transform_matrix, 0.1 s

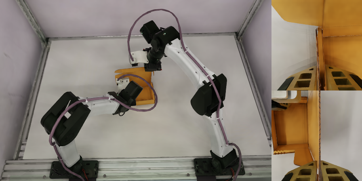R 401 -17 175, 15 27 -95, 98 9 18, 1. L 335 94 31, 63 5 -78, 8 -100 0, 7. Camera -141 21 943, 49 2 -87, -1 -100 -3
right matrix: -0.130 0.980 0.148 0.401 0.958 0.086 0.272 -0.017 0.254 0.177 -0.951 0.175; gripper: 0.001
left matrix: 0.776 0.079 0.625 0.335 0.062 -0.997 0.049 0.094 0.627 0.001 -0.779 0.031; gripper: 0.007

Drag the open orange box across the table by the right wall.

right matrix: -0.119 0.987 0.108 0.398 0.958 0.086 0.272 -0.017 0.260 0.136 -0.956 0.176; gripper: 0.000
left matrix: 0.774 0.078 0.629 0.335 0.062 -0.997 0.048 0.093 0.631 0.001 -0.776 0.033; gripper: 0.003
